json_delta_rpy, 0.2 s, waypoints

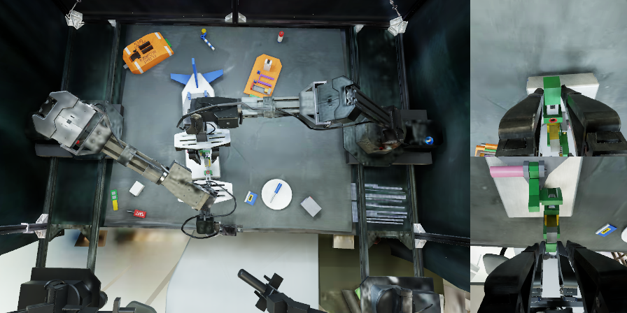R -109 74 119, -38 -2 -93, 10 -99 -2, 30. L -178 67 74, 19 1 -98, -8 100 -1, 18. Camera -248 -16 963, 18 0 -98, 3 -100 0

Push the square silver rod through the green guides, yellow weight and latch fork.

{"right": {"position": {"x": 0.0, "y": -0.1, "z": -0.3}, "rotation": {"roll": -0.1, "pitch": 0.0, "yaw": -0.1}, "grip": 0.48}, "left": {"position": {"x": 23.2, "y": -4.0, "z": -1.3}, "rotation": {"roll": 1.6, "pitch": -2.2, "yaw": 3.3}, "grip": 0.00}}
